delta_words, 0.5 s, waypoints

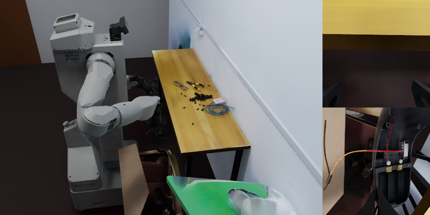R -26 1048 1261, 3 100 4, 92 -5 40, 3. L -30 1145 1858, 77 62 12, 16 0 -99, 89. Camera 1090, 0 56 83, 100 0 0

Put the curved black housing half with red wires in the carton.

R left 10 down 48 near 106 tipnear 3 cw 6 tipleft 2 close 3
